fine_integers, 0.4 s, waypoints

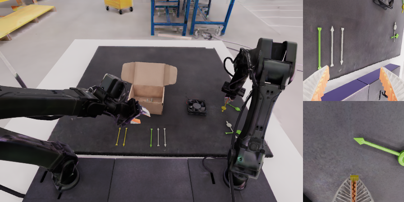R 390 -392 42, -2 8 -100, -54 -84 -6, 2. L 194 35 141, 26 -69 -67, 1 -69 72, 53. Camera -220 2 629, 72 0 -69, 0 -100 0
39033,-39241,4235,-29451,8677,608,178,19351,3470,14069,23198,1447,3067,5267

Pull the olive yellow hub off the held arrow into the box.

37998,-32073,7073,-28425,6658,-621,0,19866,2613,14213,22928,1411,3402,5372
